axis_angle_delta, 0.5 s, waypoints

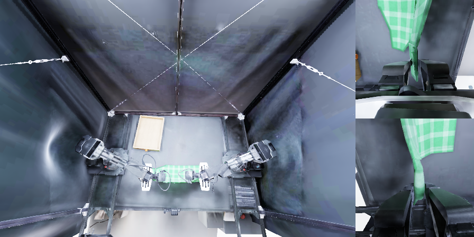R -124 -171 221, -1 -1 -100, 100 -1 -1, 11. L -127 177 175, -1 0 -100, -100 -2 1, 9. Camera -213 11 1245, 44 -2 -90, 2 -100 3

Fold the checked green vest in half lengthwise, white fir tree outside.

right position: -4.0 0.2 -3.0; rotation: 0.46 -0.48 0.74 0.5; gripper: 0.0
left position: -4.0 0.5 -3.5; rotation: 0.84 -0.53 -0.14 1.0; gripper: 0.0
